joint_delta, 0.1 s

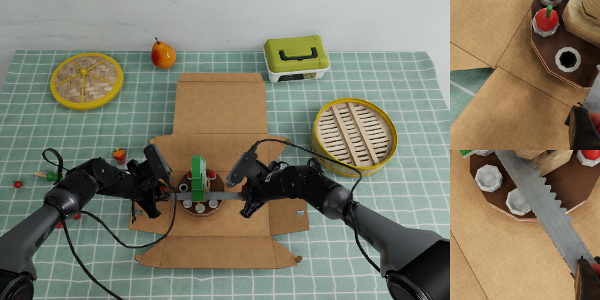R joints 31 96 -57 26 32 -45, 302 -54 79, 23 42 -88, 85 -53 -2, 17. L joints -13 90 -51 -37 41 75, 302 142 80, 21 -44 -87, -89 -46 2, 17. Camera 0 -3 851, 47 0 -88, 0 -100 0

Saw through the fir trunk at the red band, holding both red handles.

R519510487487490520483 L524499500496501524483
